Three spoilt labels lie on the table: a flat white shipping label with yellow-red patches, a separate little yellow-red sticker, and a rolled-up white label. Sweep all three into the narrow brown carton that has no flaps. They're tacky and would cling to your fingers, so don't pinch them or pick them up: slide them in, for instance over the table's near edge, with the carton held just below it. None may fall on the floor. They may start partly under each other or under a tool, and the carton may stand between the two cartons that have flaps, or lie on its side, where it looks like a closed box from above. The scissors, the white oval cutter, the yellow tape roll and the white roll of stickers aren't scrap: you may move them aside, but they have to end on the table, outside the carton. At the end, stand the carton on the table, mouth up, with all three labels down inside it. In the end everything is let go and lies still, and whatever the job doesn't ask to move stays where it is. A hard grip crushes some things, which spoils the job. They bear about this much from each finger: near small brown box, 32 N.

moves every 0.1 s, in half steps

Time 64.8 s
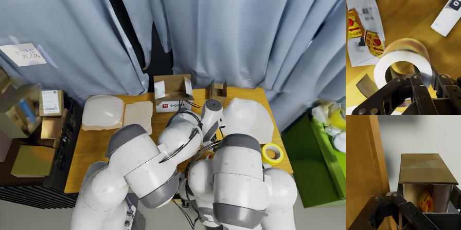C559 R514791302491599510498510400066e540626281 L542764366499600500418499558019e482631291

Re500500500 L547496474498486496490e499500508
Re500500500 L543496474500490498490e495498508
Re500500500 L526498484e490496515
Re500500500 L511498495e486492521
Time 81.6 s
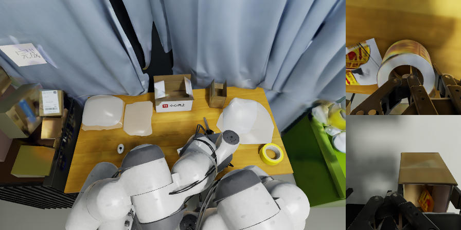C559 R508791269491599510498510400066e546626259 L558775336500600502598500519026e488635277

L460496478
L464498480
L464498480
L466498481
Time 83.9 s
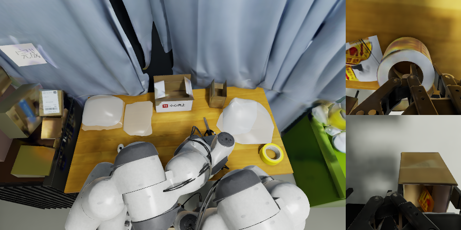C559 R508791269491599510498510400066e546626259 L553775334500600501599500517026e484631278

L437502490
L425500487498504502500
L431490485498506498500
L445480485496510496500
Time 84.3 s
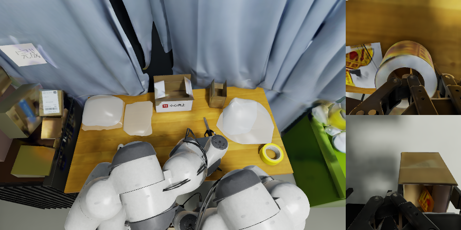C559 R508791269491599510498510400066e546626259 L543778333496600502599503516026e483630278

L451476483497510494500
L459476484497510494500
L467478485497508492500
L479480486497506494500
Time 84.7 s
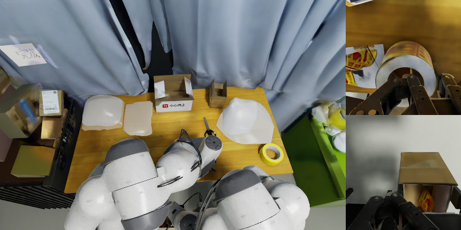C559 R508791269491599510498510400066e546626259 L538777332497600502599503514026e479628278

L489482489497506494500
L497482492497504494500
L501482494497504494500
L501482494497504494500
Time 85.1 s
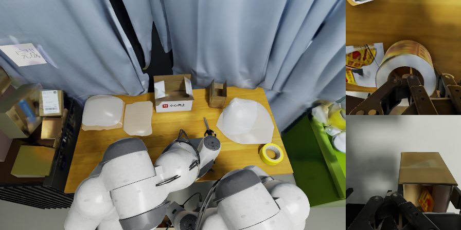C559 R508791269491599510498510400066e546626259 L537777332497600502599503513026e478627279

L501482494497504494500
L501482494497504494500
L503486494499502494500
L504490496
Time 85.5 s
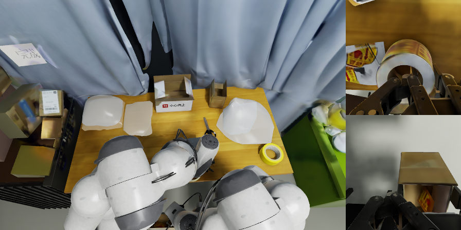C559 R508791269491599510498510400066e546626259 L536775331499600501599501511026e476625280

L504496498
L504500500
L504502502
L504504502
L502504502
L502504502
L502504502
L502504502
L502504502
L502504502
L502504502
L498504502
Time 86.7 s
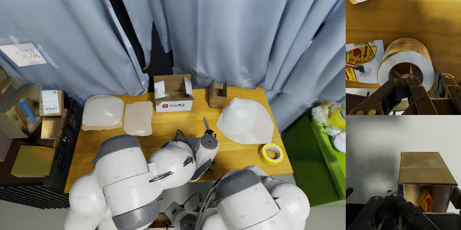C559 R508791269491599510498510400066e546626259 L537774331500600501599500511026e475625280

L492502501
L480502500500502502500
L468502499500504502500
L454502496500506502500
L442502492500508502500
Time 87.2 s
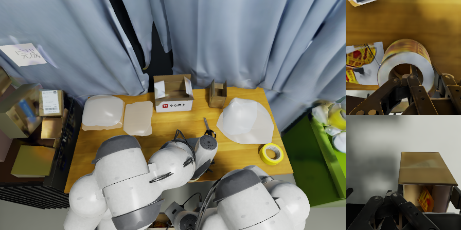C559 R508791269491599510498510400066e546626259 L536774331501600502599499510026e474624280

L431502489498508502500
L423502486496510504500
L425498485496510502500
L433494483496508500500
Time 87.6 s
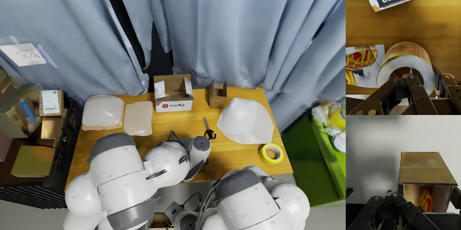C559 R508791269491599510498510400066e546626259 L528776332499600503600501508026e472623280

L441492482496508500500
L442494480494508499500
L450494481494506499500
L458496482494506499500
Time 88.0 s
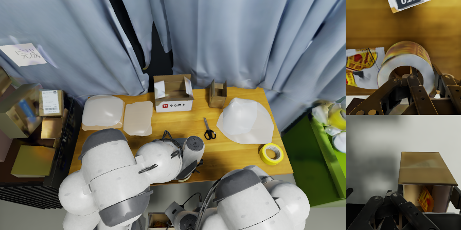C559 R508791269491599510498510400066e546626259 L522775331499600503600500506026e467621282

L470496483496506500500
L475498484496504500500
L479500484
L481500486
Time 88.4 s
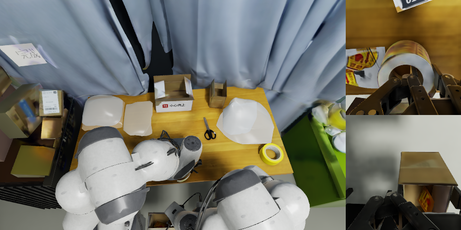C559 R508791269491599510498510400066e546626259 L520774331500600502600500505026e465620283

L481500486
L481500486
L483500486
L487502489
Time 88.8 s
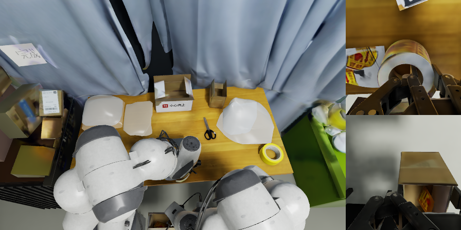C559 R508791269491599510498510400066e546626259 L519774330501600502600499504026e464619284

L491502491
L494502495
L494502497
L496502498
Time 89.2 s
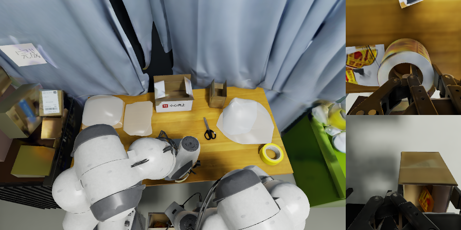C559 R508791269491599510498510400066e546626259 L519774329501600501600499503026e463619284

L496502498
L496502498
L496502498
L496502498
L496502498
L496502498
L496502498
L496502498
hold
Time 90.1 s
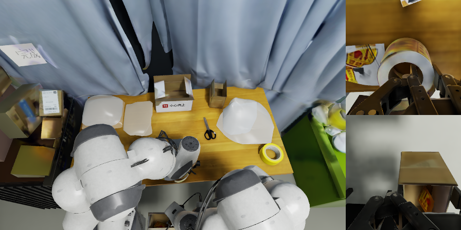C559 R508791269491599510498510400066e546626259 L518774329500600501600500504026e463619284

hold
hold
L502502500500500502474
L506502501500500502474
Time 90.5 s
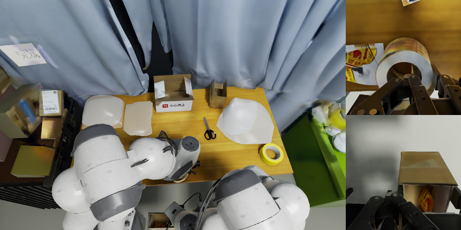C559 R508791269491599510498510400066e546626259 L518774329500600501600500504023e463619285

L508500503500500500477
L509500507502500500480
L512492505502500500480
L516486506502500500481
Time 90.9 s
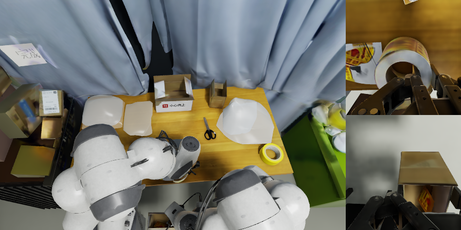C559 R508791269491599510498510400066e546626259 L518775328499600500600501504019e463619285

L515478508502498498490
L519468512502494496490
L512468523503474494490
L507470529501458490490
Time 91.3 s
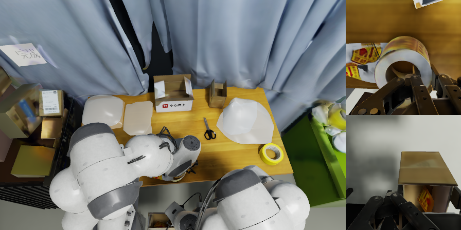C559 R508791269491599510498510400066e546626259 L514773330495600501599505511019e461618286

L497474534501444488490
L490478537501438488490
L488480539503436488490
L492480539503436488490
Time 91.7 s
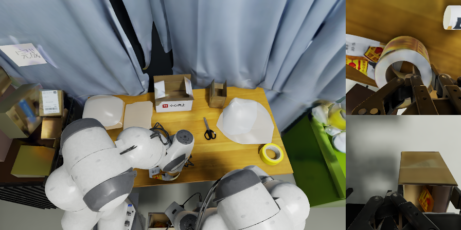C559 R508791269491599510498510400066e546626259 L508773334494600499593505537019e457617288

L494480542505434488490
L494480544505434488490
L494482546505434488490
L494482546505434486490
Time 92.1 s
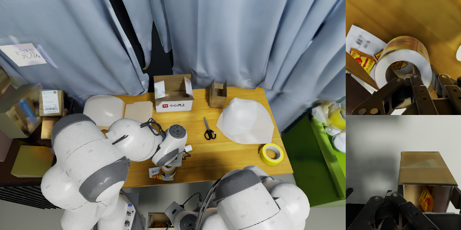C559 R508791269491599510498510400066e546626259 L500772340494600498572506569019e452616293

L493484548507434487490
L493484550507434487490
R501500508 L493484552507432487490
R502500518 L493482556509432487490e453498534
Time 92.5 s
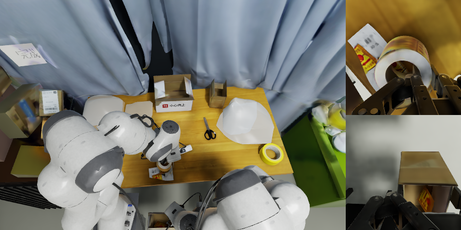C559 R508791269491599510498510400066e546626259 L494772344494600498548505588019e448616296

R506500543500498502500 L490482557509432487490e455498530
R510500563500498504500 L492482558509432487490
R512500584499496506500 L492484558507432487490
R515500592499496506500 L490484559509434487490
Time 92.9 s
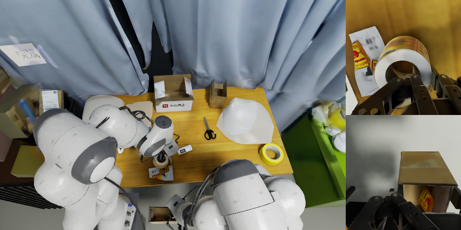C559 R509791278489599509498509400066e543626266 L486772349494600497511503599019e443615299

R517500594499496506500 L497490556509444489490e502500502
R517502594 L503494549509456489490
R515504588502496504500 L514502542511472489490e580508464
R512506586e479512574 L516510538513488493490e600512462
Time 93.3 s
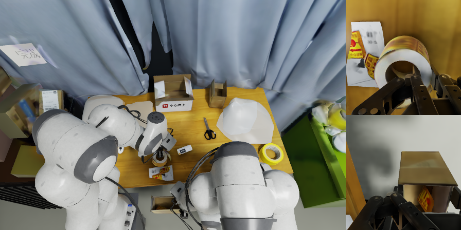C559 R511790291485599508499508400066e540626277 L484773351499600493486506599019e444616298

R507506571e482512561 L518512540516500498490
R502508557 L516510542518506502490
R500508540 L516504546518506502514
R496508524 L516498546514506499507
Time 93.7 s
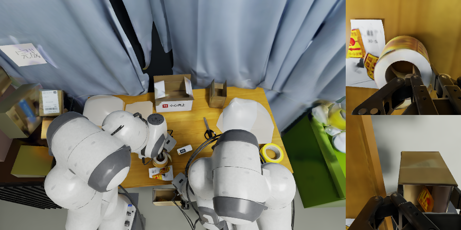C559 R513790300485598508499508400066e540627285 L484775350499600494485506599022e452616296

R500500500500500500500 L500500500500500500507
R500500500 L500500500
L504498502
L513494509
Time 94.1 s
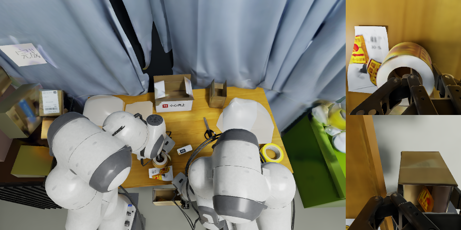C559 R513790300485598508499508400066e540627285 L481776349498600492485508598026e452616295

L517492512
L517492514
L517492514
L519492514
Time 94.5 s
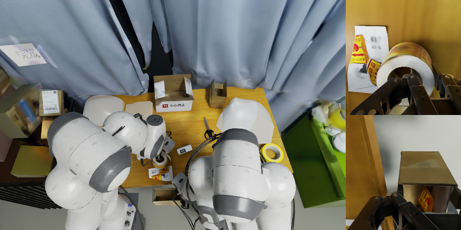C559 R513790300485598508499508400066e540627285 L481776348498600492485508599026e452616295

L519492514
L517492514504500496474
L517492514504500496474
L511494511502500498478
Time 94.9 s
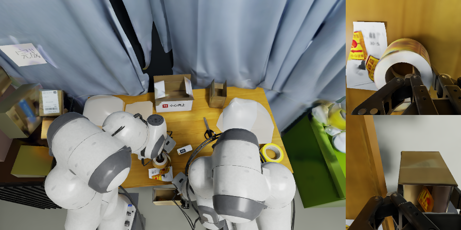C559 R513790300485598508499508400066e540627285 L483775349499600493485507599019e452616295

L507496511502500498481
L503498508502498498481
L499500506500498500481
hold
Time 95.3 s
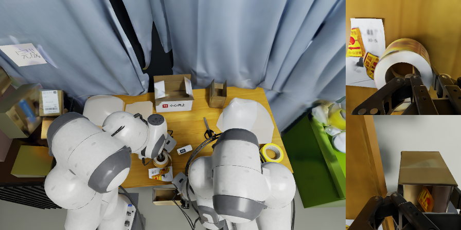C559 R513790300485598508499508400066e540627285 L484775350499600494485506599019e452616295

hold
hold
hold
hold
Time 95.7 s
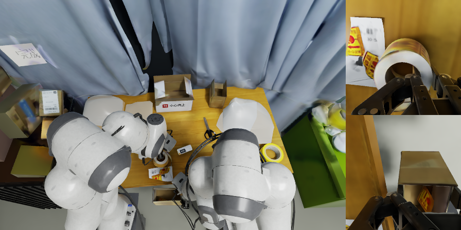C559 R513790300485598508499508400066e540627285 L484775350500600493484506598019e452616295

hold
L501500506502504500490
L503498512504504500490
L508494523508502499490
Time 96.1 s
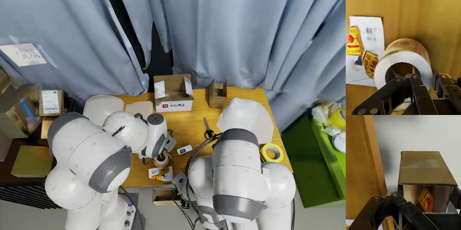C559 R513790300485598508499508400066e540627285 L484774351500600494484506599019e452616295

L509490529510502497490
L511490533513502495490
L511488535515502495490
L507492527512502497490
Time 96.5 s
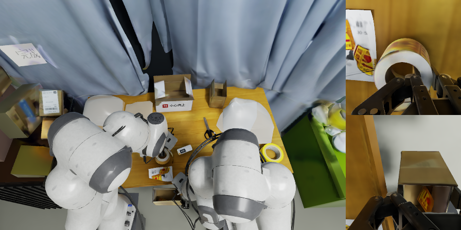C559 R513790300485598508499508400066e540627285 L486773355502600498484502599019e452616295

L502496516508502499490
L501498510
L499498508
L499498508
